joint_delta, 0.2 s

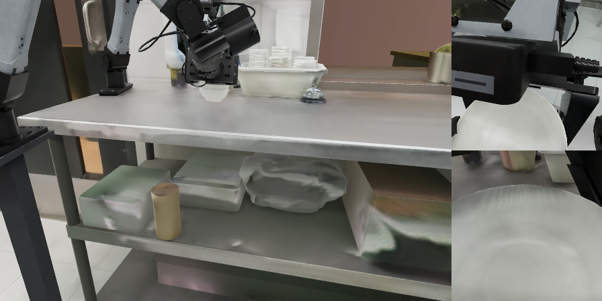R joints 9 115 73 -21 -66 -59, 390 -94 464, 4 93 -37, 100 -6 -4, 71. L joints -37 119 97 -22 34 30, 380 -99 520, 13 -81 -58, -99 -14 -2, 98. Camera 422 -825 557, 0 93 -37, 100 0 0

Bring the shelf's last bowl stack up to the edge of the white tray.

R489487481471483453460 L500501503492501500500
